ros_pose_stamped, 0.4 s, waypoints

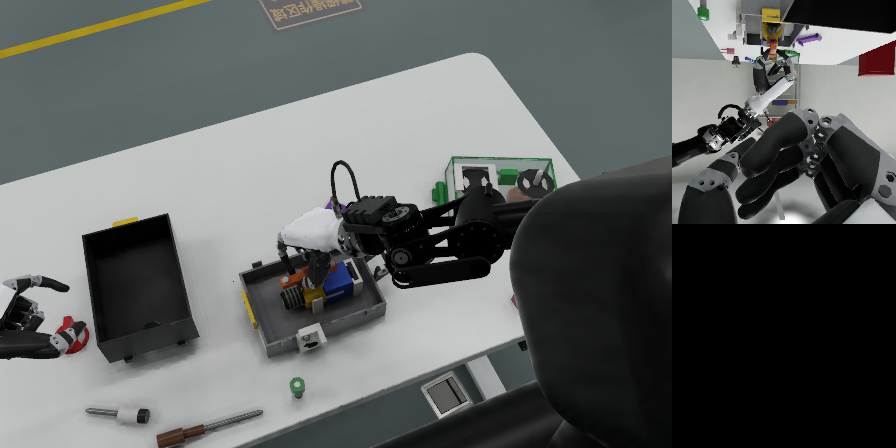R 454 34 87, -16 65 -75, 97 24 0, 13, tips -67 117 185, -76 158 203, -73 119 151, -92 124 140, -112 129 130. L 438 321 243, 14 -95 -28, 99 15 -1, 50, tips 48 105 185, 51 190 195, 53 126 143, 74 131 135, 94 134 126. Camera -26 173 968, 51 -22 -83, -39 -92 0
right_pose: {position: {x: 0.4545, y: 0.0340, z: 0.0873}, orientation: {x: -0.576, y: -0.736, z: -0.221, w: 0.280}}
right_gripper: {position: 0.0129}
right_thumb: {thumb_x: -0.0670, thumb_y: 0.1171, thumb_z: 0.1846}
right_index: {index_x: -0.0756, index_y: 0.1576, index_z: 0.2029}
right_middle: {middle_x: -0.0727, middle_y: 0.1191, middle_z: 0.1512}
right_ring: {ring_x: -0.0922, ring_y: 0.1237, ring_z: 0.1401}
right_little: {little_x: -0.1118, little_y: 0.1286, little_z: 0.1300}
left_pose: {position: {x: 0.4384, y: 0.3211, z: 0.2429}, orientation: {x: 0.520, y: 0.606, z: -0.395, w: 0.454}}
left_gripper: {position: 0.0502}
left_thumb: {thumb_x: 0.0481, thumb_y: 0.1054, thumb_z: 0.1850}
left_index: {index_x: 0.0513, index_y: 0.1896, index_z: 0.1947}
left_middle: {middle_x: 0.0531, middle_y: 0.1262, middle_z: 0.1434}
left_ring: {ring_x: 0.0740, ring_y: 0.1309, ring_z: 0.1349}
left_little: {little_x: 0.0944, little_y: 0.1344, little_z: 0.1263}

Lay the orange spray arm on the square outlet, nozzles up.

right_pose: {position: {x: 0.4538, y: 0.0340, z: 0.0795}, orientation: {x: -0.576, y: -0.735, z: -0.222, w: 0.281}}
right_gripper: {position: 0.0000}
right_index: {index_x: -0.0756, index_y: 0.1575, index_z: 0.2029}
left_pose: {position: {x: 0.4386, y: 0.3213, z: 0.2430}, orientation: {x: 0.520, y: 0.606, z: -0.395, w: 0.454}}
left_gripper: {position: 0.0544}
left_thumb: {thumb_x: 0.0483, thumb_y: 0.1062, thumb_z: 0.1850}
left_index: {index_x: 0.0513, index_y: 0.1895, index_z: 0.1947}
